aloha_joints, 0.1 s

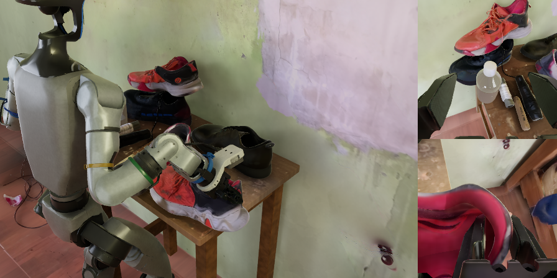R joints 18 -24 -40 -39 11 78 22, 153 -375 111, 55 -36 -75, -29 -93 24, 21. L joints 1 27 60 -34 -5 56 -80, 230 269 211, 87 -40 -29, -40 -91 7, 82. Camera -494 -844 785, 64 54 -54, 65 -76 0
[0.024, 0.474, 1.047, -0.593, -0.083, 0.976, -1.402, 1.00, 0.307, -0.416, -0.705, -0.688, 0.194, 1.358, 0.387, 0.26]

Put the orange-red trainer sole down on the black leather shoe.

[0.024, 0.474, 1.047, -0.593, -0.083, 0.976, -1.402, 1.00, 0.312, -0.419, -0.718, -0.684, 0.200, 1.340, 0.400, 0.00]
